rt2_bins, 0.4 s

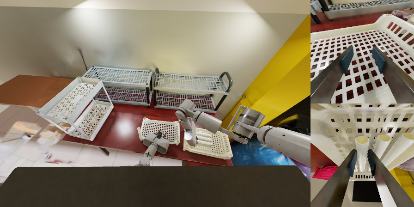R 364 -300 58, -12 -51 -85, 98 -22 0, 23. L 441 -61 31, 77 -37 -53, -43 -90 0, 42. Base. Camera 62 3 808, 66 -1 -75, -1 -100 0

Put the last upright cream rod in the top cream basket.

0 128 128 128 128 128 128 164 128 128 128 128 128 128 143 128 128 128
